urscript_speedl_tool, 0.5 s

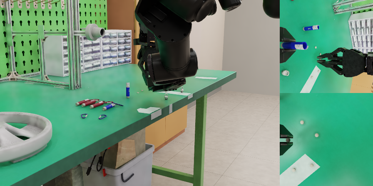R 38 252 1333, 1 100 1, 95 -2 32, 7. L 43 234 1170, -30 37 88, 95 0 32, 13. Camera 297, 0 22 98, 100 0 0

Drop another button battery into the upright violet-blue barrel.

speedl(in_tool([-0.179, -0.050, -0.134, 0.00, 0.00, -0.01]), a=5) # right
rq_move(255) # right
speedl(in_tool([0.000, 0.000, 0.000, 0.00, 0.00, 0.00]), a=5) # left
rq_move(255) # left
